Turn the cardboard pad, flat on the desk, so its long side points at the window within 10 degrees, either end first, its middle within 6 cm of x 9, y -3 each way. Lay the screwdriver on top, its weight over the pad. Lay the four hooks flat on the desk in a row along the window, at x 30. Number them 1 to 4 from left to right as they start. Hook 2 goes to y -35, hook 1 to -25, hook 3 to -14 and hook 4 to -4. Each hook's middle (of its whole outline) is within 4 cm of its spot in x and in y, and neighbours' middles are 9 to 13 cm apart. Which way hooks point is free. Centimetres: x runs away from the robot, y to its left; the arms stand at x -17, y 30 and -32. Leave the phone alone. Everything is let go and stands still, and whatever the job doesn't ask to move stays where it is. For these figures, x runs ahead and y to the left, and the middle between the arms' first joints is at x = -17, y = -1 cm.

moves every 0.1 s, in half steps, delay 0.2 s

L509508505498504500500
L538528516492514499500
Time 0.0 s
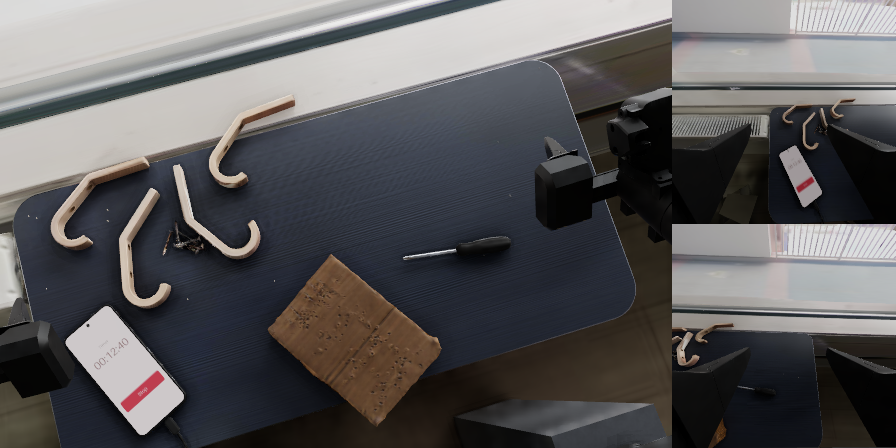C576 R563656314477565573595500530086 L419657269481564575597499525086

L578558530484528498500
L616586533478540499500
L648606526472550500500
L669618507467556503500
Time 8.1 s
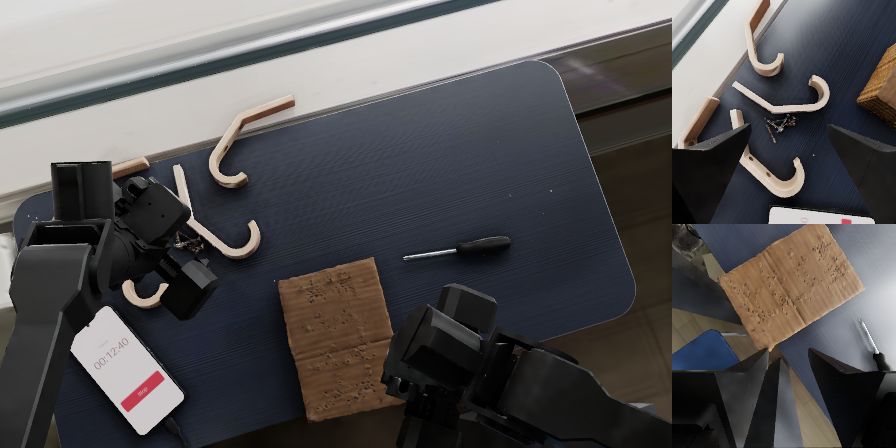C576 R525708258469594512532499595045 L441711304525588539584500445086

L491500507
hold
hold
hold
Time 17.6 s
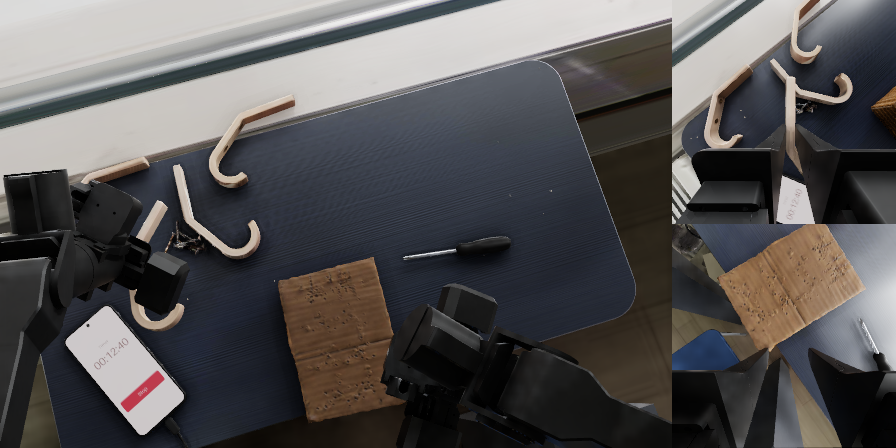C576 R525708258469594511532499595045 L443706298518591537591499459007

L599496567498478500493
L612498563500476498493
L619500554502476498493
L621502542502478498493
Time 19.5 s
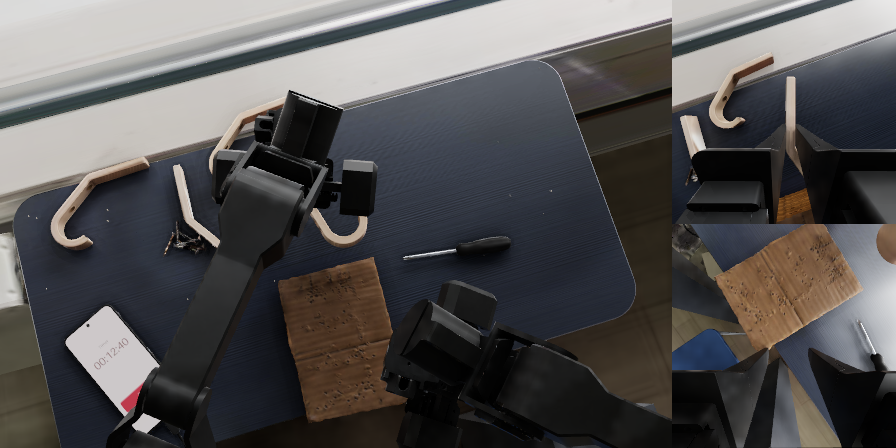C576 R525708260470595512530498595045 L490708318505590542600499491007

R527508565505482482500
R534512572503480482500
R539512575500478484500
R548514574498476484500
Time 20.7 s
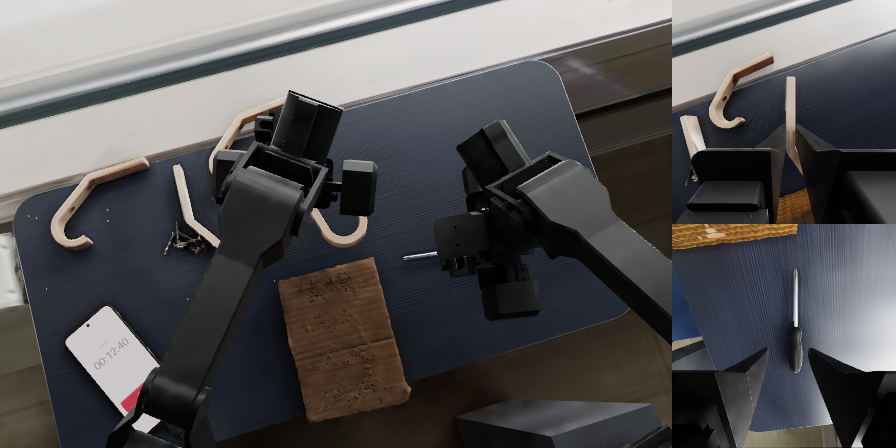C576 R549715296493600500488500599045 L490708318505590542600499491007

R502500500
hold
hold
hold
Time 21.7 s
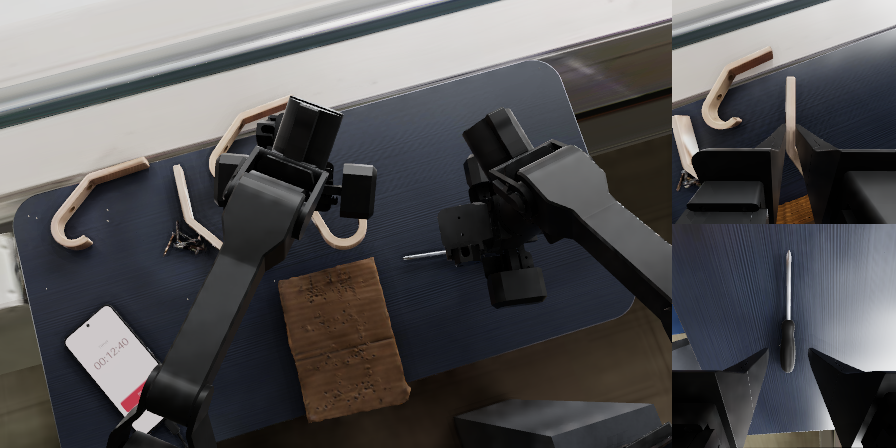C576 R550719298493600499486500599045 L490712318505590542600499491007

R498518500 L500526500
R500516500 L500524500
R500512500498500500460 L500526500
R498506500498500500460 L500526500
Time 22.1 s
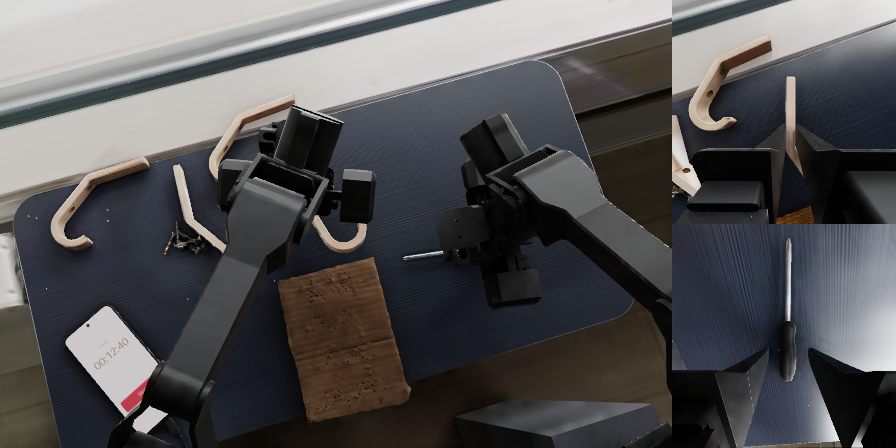C576 R550723298493600499486500599045 L490717318505590542600499491007

R498502500500500500470 L500524500
R500500500502500500485 L500520500
R500502498500500500485 L500514500
R500500500500500500485 L500510500
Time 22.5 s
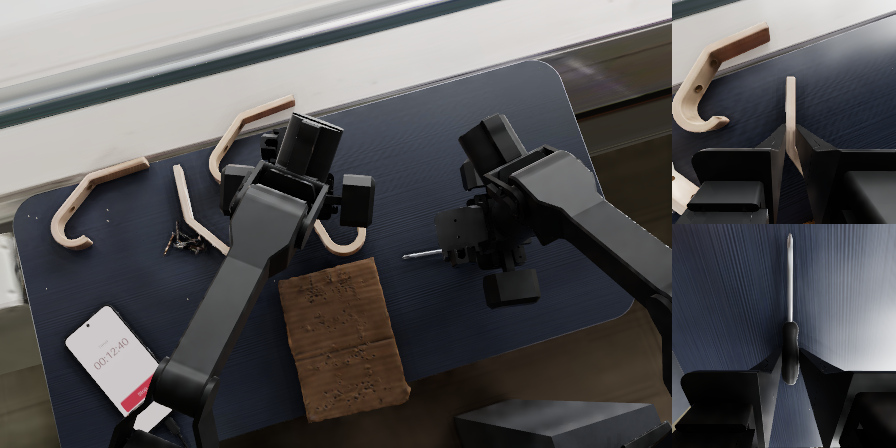C576 R550724298493600498486501599015 L490722318505590542600499491007

R500494500 L500504502500500500520
R500488500 L500502500498500500520
R500482500 L500498500500500500518
R500476500 L500496500
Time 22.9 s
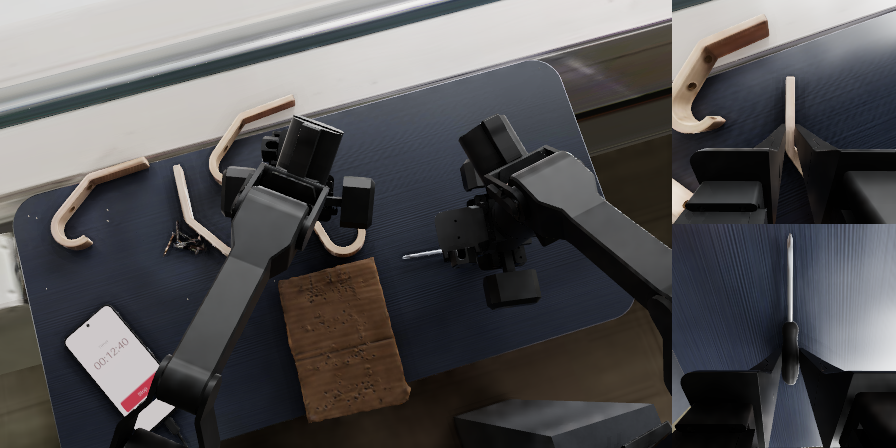C576 R550724298493600498486501599015 L490723318505591542600499491018

R500484500
R500484498 L500490500
R500478500 L500484498
R500472500 L500476500
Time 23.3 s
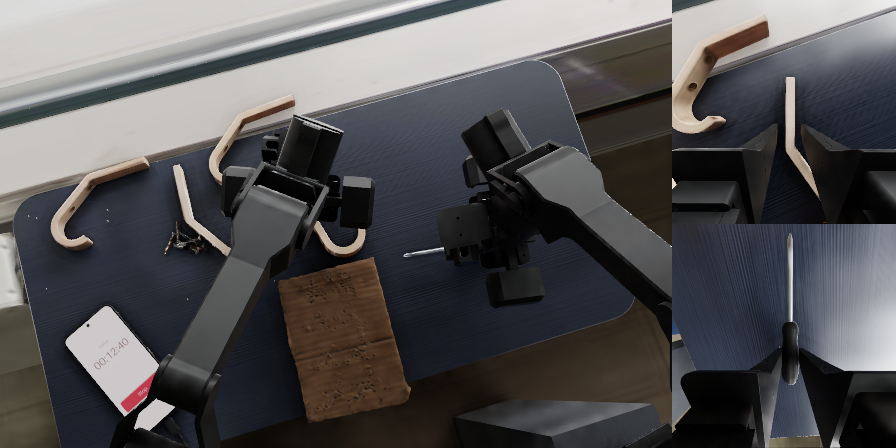C576 R550720298493600498486501599015 L490723318505591542600499491027

R500474500 L500472500
R500474500 L500470500500500500518
R500474500 L500472500500500500518
R500474500 L500470500500500500510
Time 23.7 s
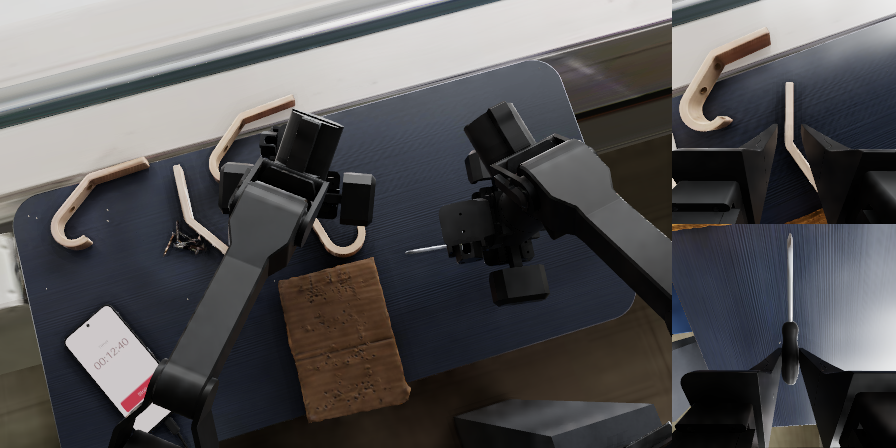C576 R550715298493600498486501599015 L490718318505591542600499491031

R500474500 L500472500
R500484500 L500484500
R500494500 L500494500
hold
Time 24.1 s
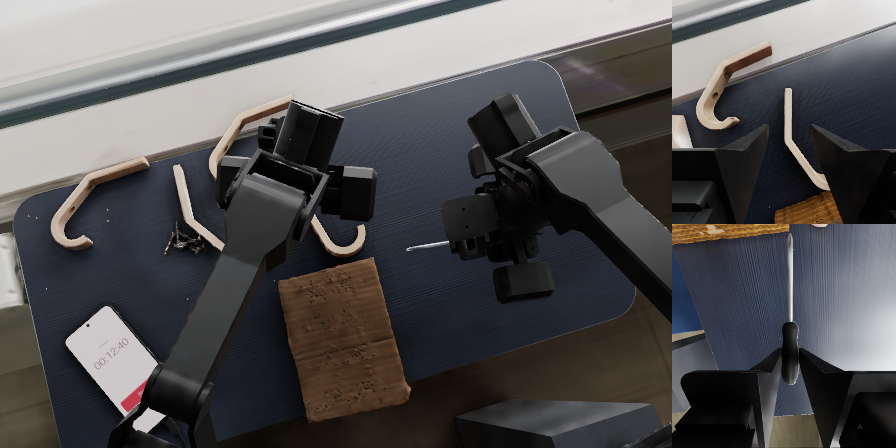C576 R550710298493600498486501599015 L490713318505591542600499491046

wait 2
L479500503500496500500
L426500511500486500500
L352502514498470500500
L295502506500458500500
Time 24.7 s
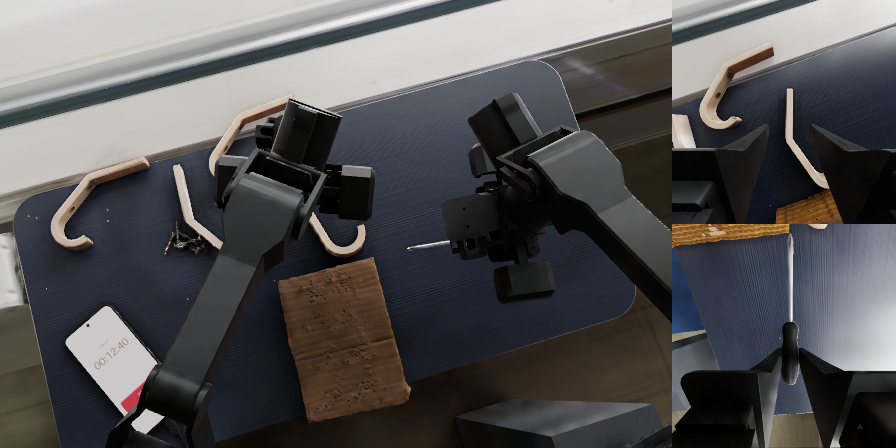C576 R550710298493600498486501599015 L488713318504591542600499493046

L262504485500452500500
L253508459500450500500
L267508437500450500500
L303508424500456500500
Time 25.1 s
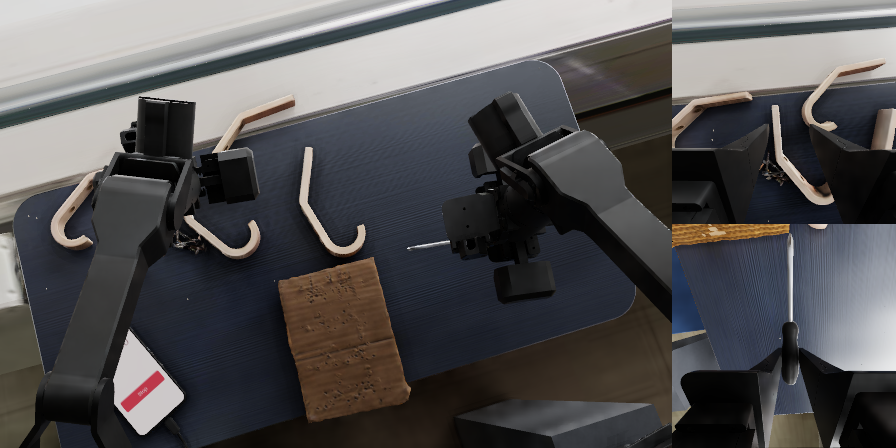C576 R550710298493600498486501599015 L440714316490591541597499526046

L351508427500464500500
L412506451500478500500
L466502481500492500500
L497500495
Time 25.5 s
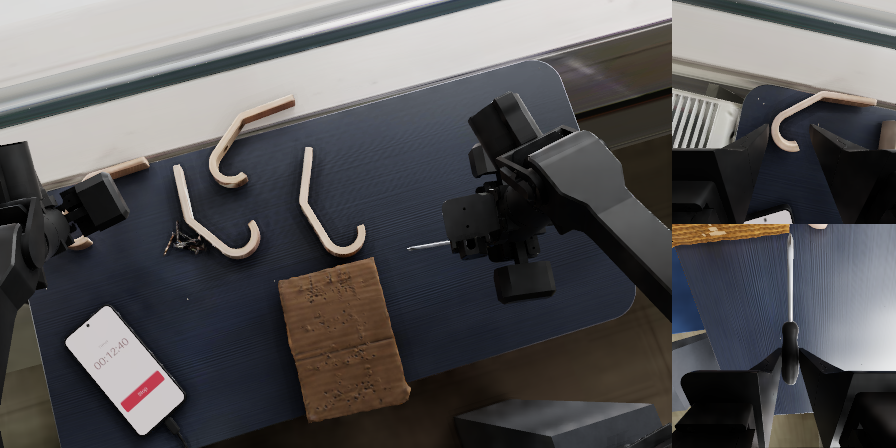C576 R550710298493600498486501599015 L411715304480591537588499548046

hold
hold
hold
hold
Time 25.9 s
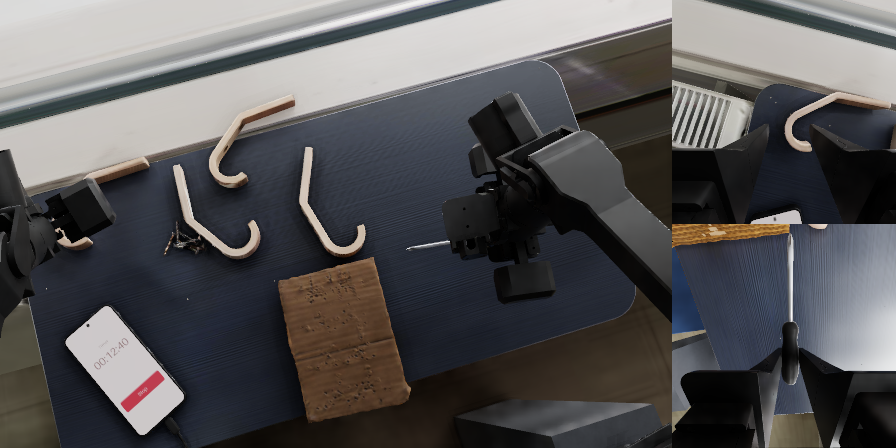C576 R550710298493600498486501599015 L408715303479591537587499550046

R488500496
R460496486
R426494471
R397492448
R381492428500498500490
R377492413
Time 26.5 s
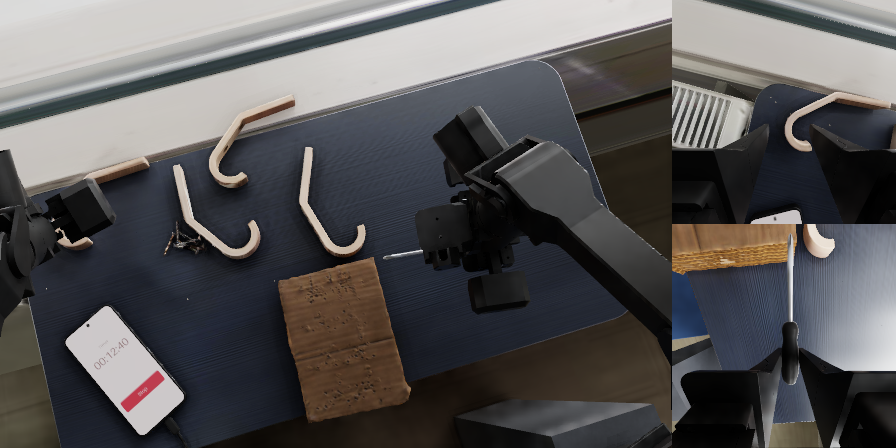C576 R540709294493600499485500599015 L408715303479591537587499550046

R387492404
R403492405500500502490
R427494418
R459496449
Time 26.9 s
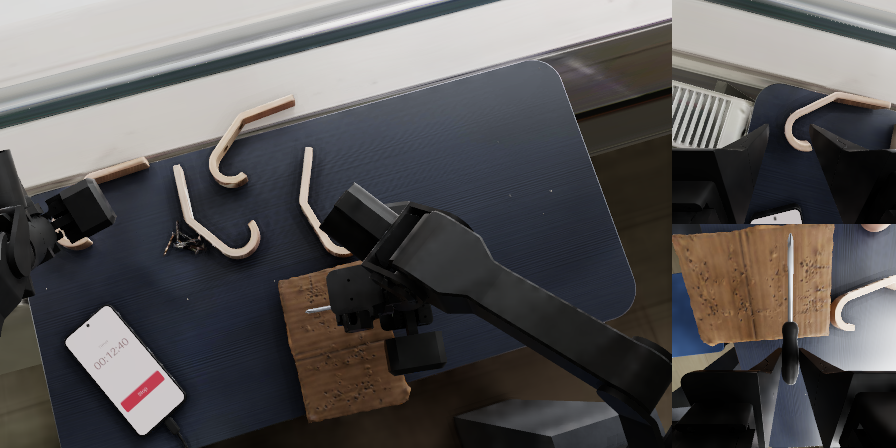C576 R516708276493600499484500599015 L408715303479591537587499550046

R483498479
R496500497
hold
hold
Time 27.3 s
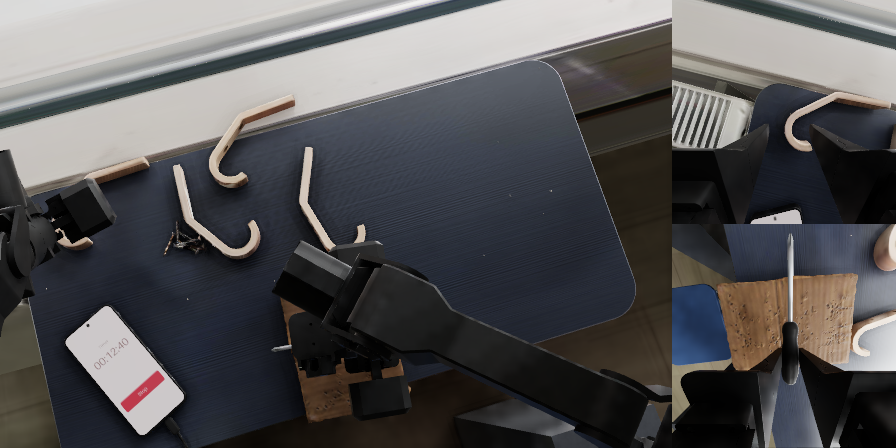C576 R509707267493600499485500599015 L408715303479591537587499550046

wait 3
R502508500
R500514500
R500518500500498502490
R498518500
R498518500
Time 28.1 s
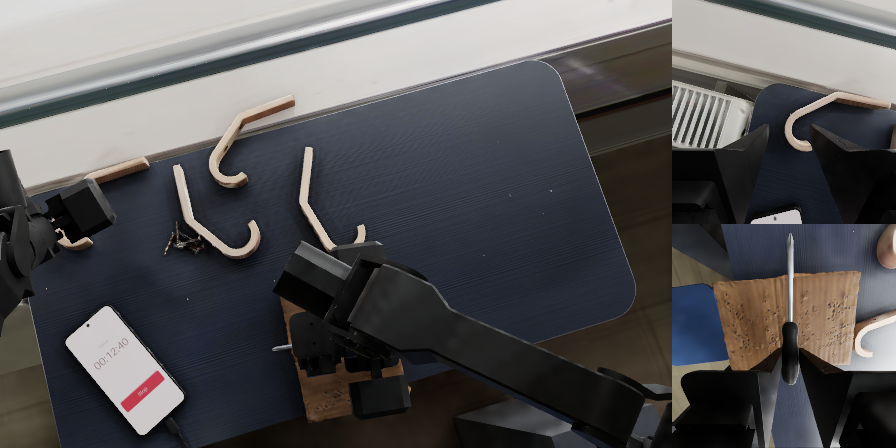C576 R509709268493600499485500599015 L408715303479591537587499550046

R498516500
R500512500
R500510498
R500506498498500500530
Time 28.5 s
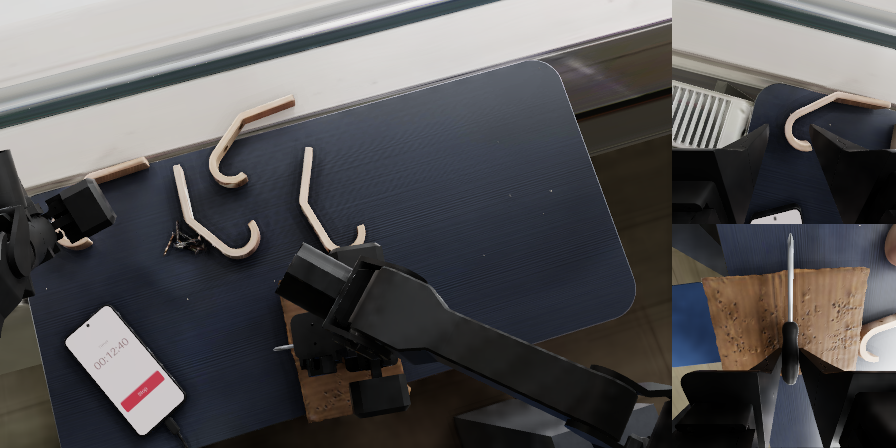C576 R509713268492600500484499599015 L408715303479591537587499550046

R500502500500500500530
R500500500500500500527
R500502500500500500505
R500494500
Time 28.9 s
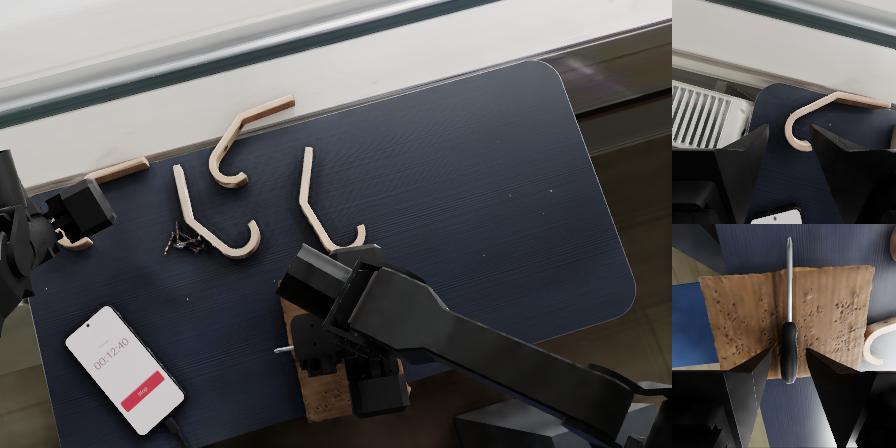C576 R509714268492600499484500599046 L408715303479591537587499550046

R500486500
R500476498
R502472500
R500472500
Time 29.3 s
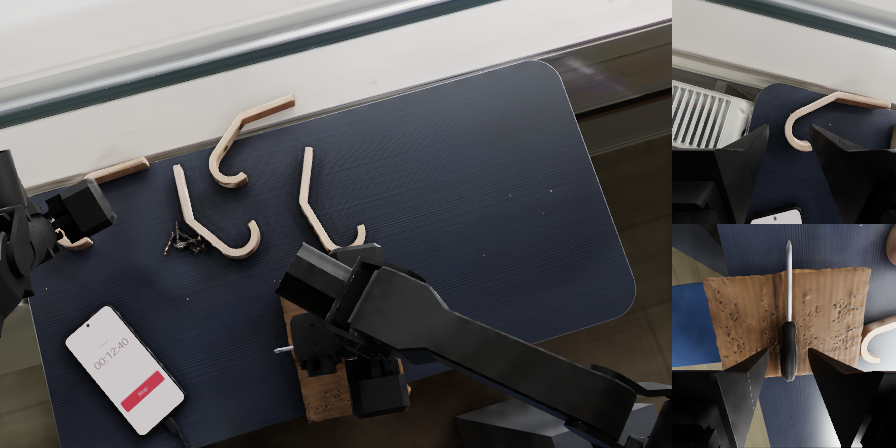C576 R509711268492600499484500599044 L408715303479591537587499550046

R500472498
R500472498
R502472500
R500482500
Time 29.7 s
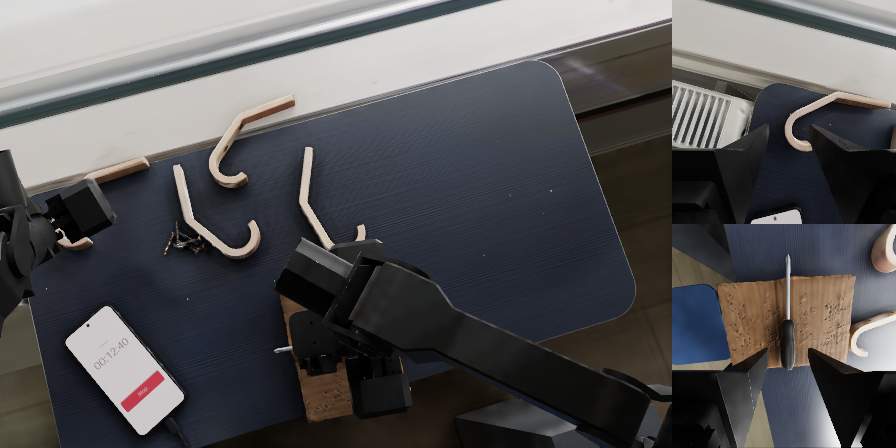C576 R509705268492600499484500599044 L408715303479591537587499550046

R500494500
hold
hold
hold
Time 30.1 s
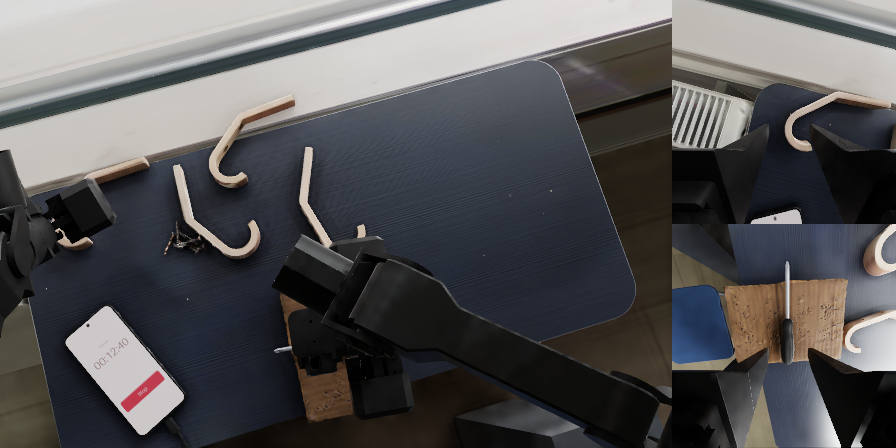C576 R509703268492600499484499599044 L408715303479591537587499550046

hold
R499500504500504500500
R492500515502512502500
R481500532503526505500
R471502546505540507500
R467502562507550507500
R463502571507556509500
R462502579508562513500
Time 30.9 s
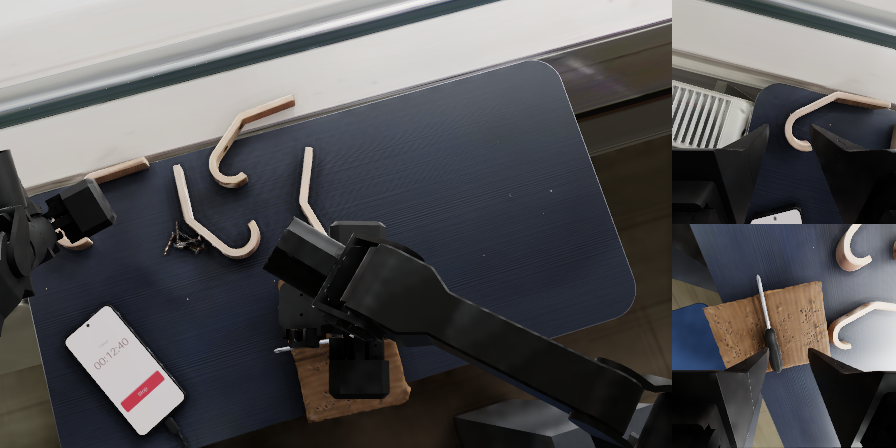C576 R503704276489599505509496600044 L408715303479591537587499550046

R462504581508564515500
R465504584508566517500
R472504583506564517500
R476506579506560517500
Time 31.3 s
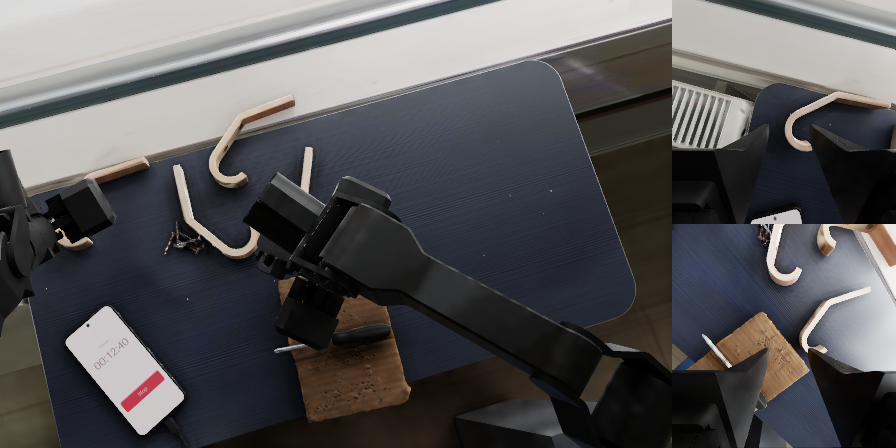C576 R497705290486598515546493588044 L408715303479591537587499550046

R480504570506554517500
R483504558504544515500
R489502545502534512500
R492500525501520508500
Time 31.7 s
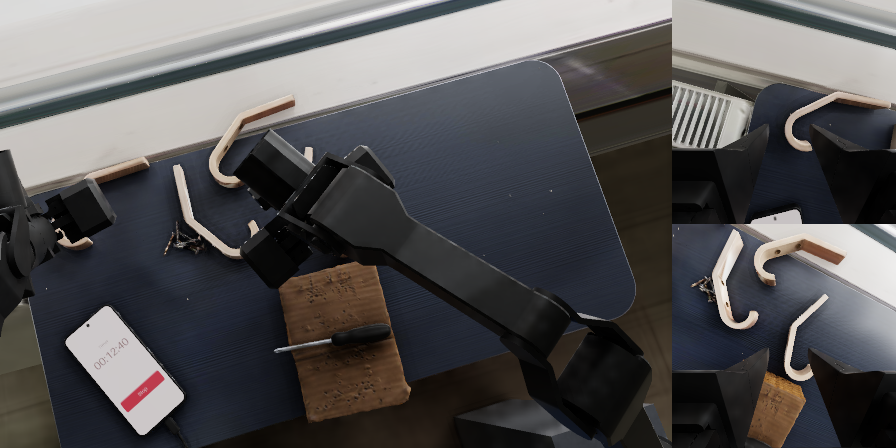C576 R492707305483595526578496563044 L408715303479591537587499550046

R497502510499508504500
hold
hold
hold
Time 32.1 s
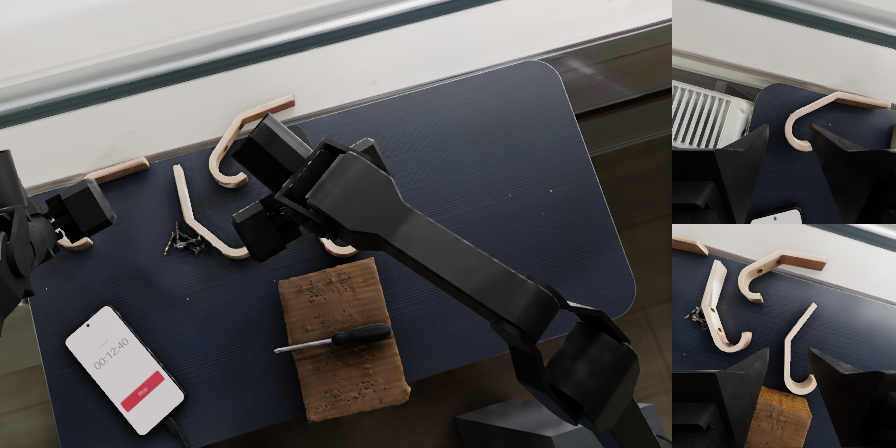C576 R491707310483594529585500552044 L408715303479591537587499550046

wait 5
R500508500502500500488 L500510502500500500487
R500518500502500500488 L500520502500500500487
R500524500 L500526500
R500522500 L500522500500500500505
R500524500 L500520502
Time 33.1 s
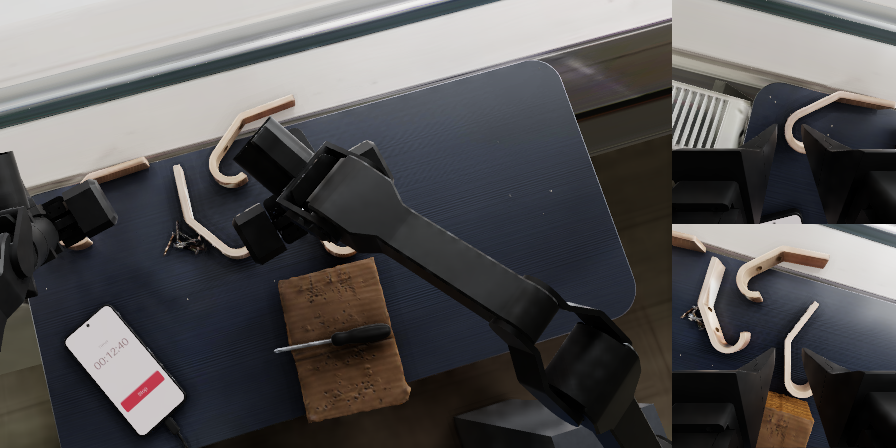C576 R491710310482594529585500552033 L408718303479591537587499550034

R500524502 L502520502
R498526500 L500516502
R500524502 L498514500
R500524500 L500512500
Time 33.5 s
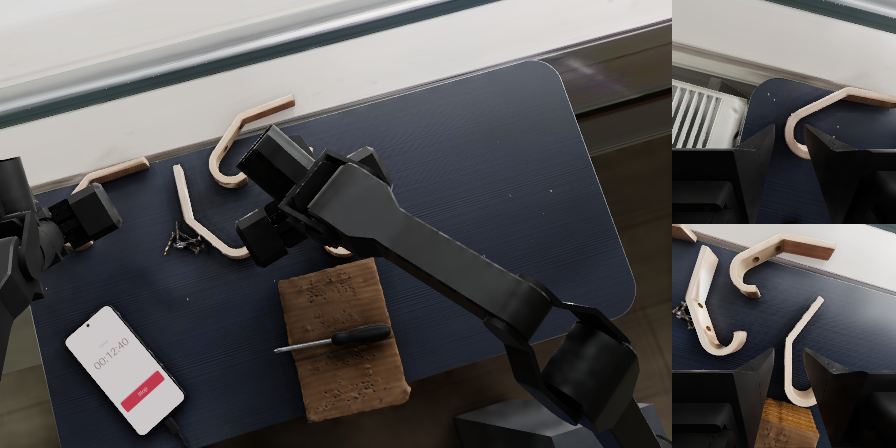C576 R491715310482594529585500552032 L408721303479591537587499550032

R500524502 L502508500
R500522502 L500506500500498500467
R502522502 L500504500500500500467
R500518500 L502502500500500500482
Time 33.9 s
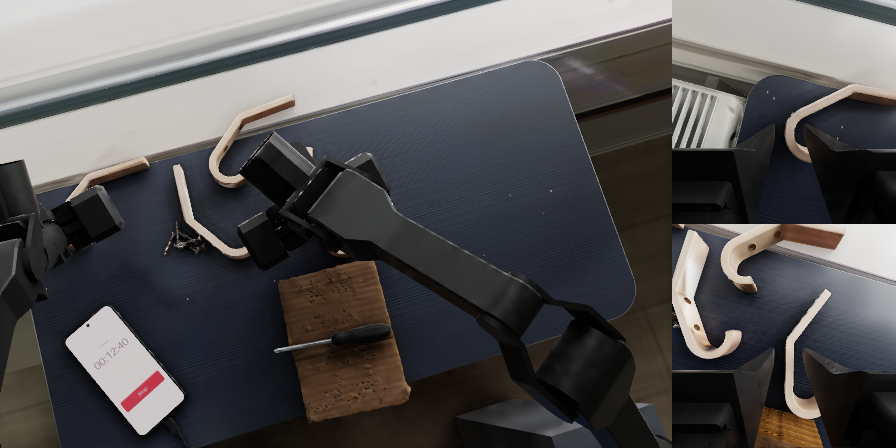C576 R491719310482594529585500552032 L408723303479591537587499550025

R500516500 L500502500498500500490
R500508500500500498467 L500502500500500500490
R500506500500500498467 L500500500500500500490
R500500500500500500483 L500498498
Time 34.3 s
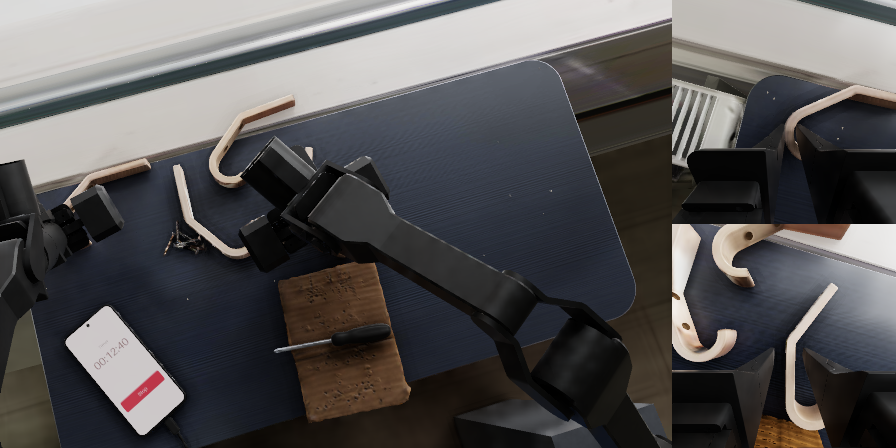C576 R491723310483594529585499552017 L408723303479591537587499550010

R500500500500500500493 L500490500
R502500502500500500493 L500486500
R500500502500500500493 L500478502
R500494500 L500474502
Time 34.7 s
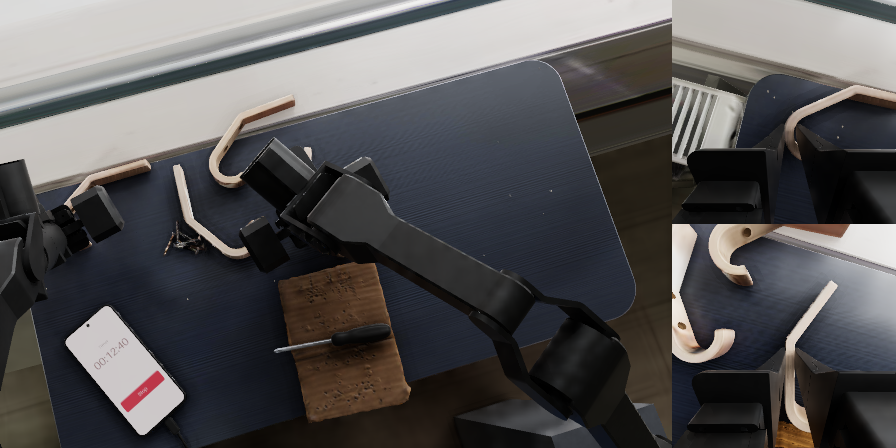C576 R491723310483594529585499552007 L408722303480591536587500550010

R500488498 L500474500
R502484500 L500472500
R500478500 L500472502
R500476502 L500472502
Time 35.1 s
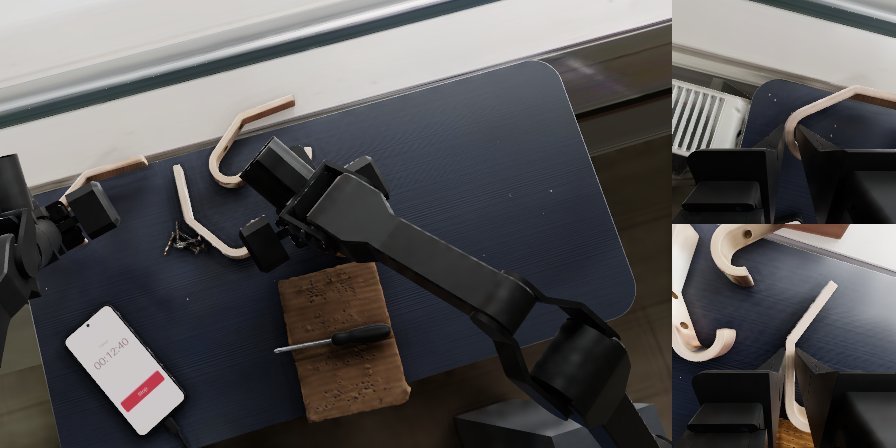C576 R491721310483594529585499553007 L408717303480591536587500550010

R500476500 L500472502
R500478500 L500474500
R502478500 L500474500
R500486498 L500482500
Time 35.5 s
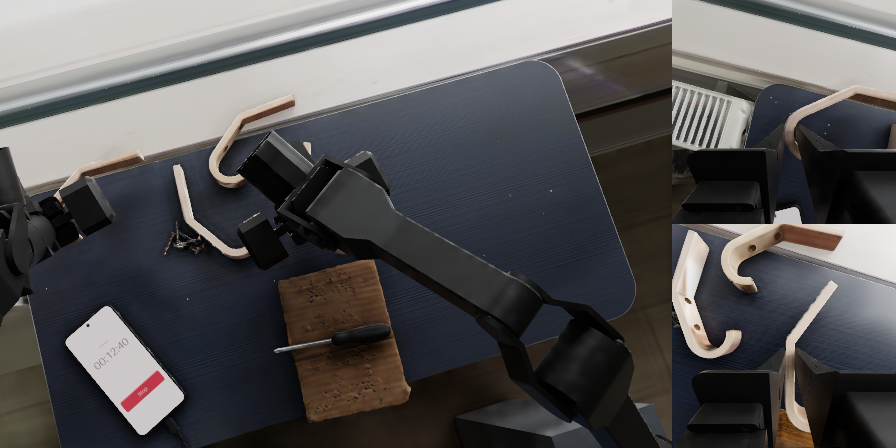C576 R491717310483594529585499553007 L408713303480591536587500550010

R500494500 L500490502
hold
L500496502
hold
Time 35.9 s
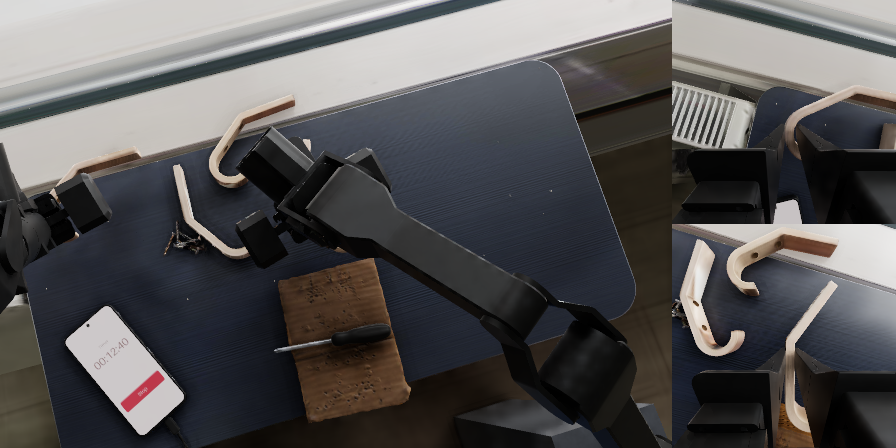C576 R491715310483594529585499553007 L408711303480591536587500550010

hold
R514500512
R550500542500506500493
R604502576500514500493
R649506599500518500493
R683506600500520498493
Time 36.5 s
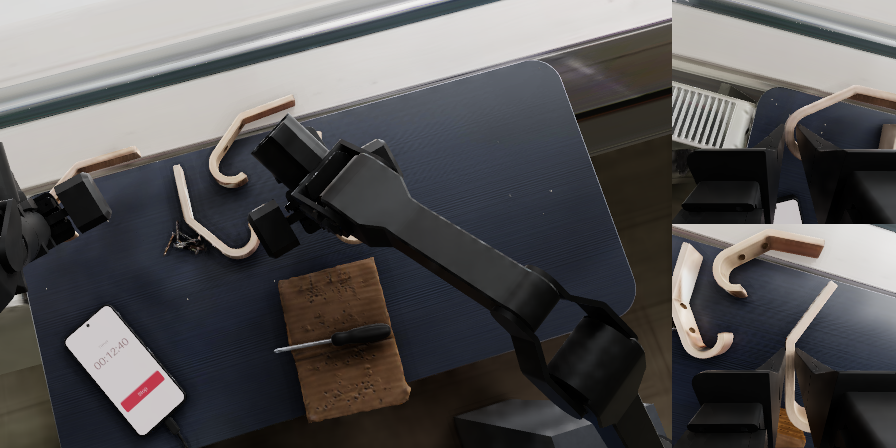C576 R497715315484594529586499550007 L408710303479591536587500550010

R701506587498522498493
R701506564500522500493
R680508543500520500493
R642506523500514500493
